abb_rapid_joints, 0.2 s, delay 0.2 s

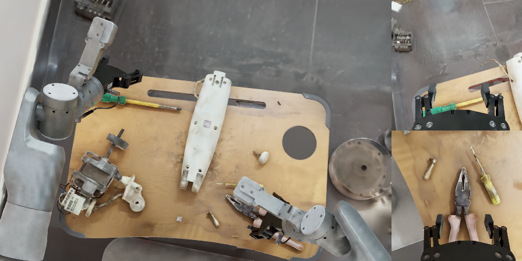R joints 4 42 -45 -99 -4 40 39, 291 -131 43, 13 38 -91, 94 -34 0, 66. L joints -7 13 4 -91 -6 54 -14, 527 227 150, 66 -18 -73, -19 -98 6, 69. Camera 150 -12 1222, 25 5 -97, 20 -98 0
T_ROB_R: MoveAbsJ [4.4,41.7,-44.8,-99.3,-3.8,40.0,39.1], vmax, fine, tool0;
T_ROB_R: g_MoveTo 65.6;
T_ROB_L: MoveAbsJ [-7.0,12.5,3.8,-90.7,-6.0,54.0,-14.0], vmax, fine, tool0;
T_ROB_L: g_MoveTo 69.4;

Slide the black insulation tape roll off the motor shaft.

T_ROB_R: MoveAbsJ [-0.9,42.5,-37.9,-108.5,1.7,43.4,34.9], vmax, fine, tool0;
T_ROB_R: g_MoveTo 59.6;
T_ROB_L: MoveAbsJ [-7.5,16.6,5.5,-91.7,-7.4,63.5,-18.7], vmax, fine, tool0;
